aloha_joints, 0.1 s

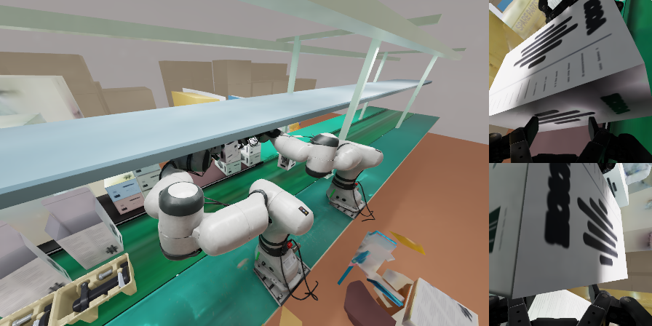R joints -84 -79 90 -106 133 120 -149, 672 125 293, 58 62 -53, 54 20 82, 70. L joints -88 -77 90 -134 82 152 41, 622 277 289, 61 -51 -61, -79 -29 -55, 70. Camera -245 678 790, 67 -52 -53, -61 -79 1
[-1.538, -1.337, 1.575, -2.332, 1.437, 2.653, 0.712, 0.79, -1.464, -1.372, 1.574, -1.846, 2.326, 2.101, -2.604, 0.79]

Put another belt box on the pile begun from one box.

[-1.667, -1.371, 1.595, -2.269, 1.382, 2.700, 0.768, 0.79, -1.473, -1.342, 1.574, -1.864, 2.347, 2.055, -2.633, 0.79]
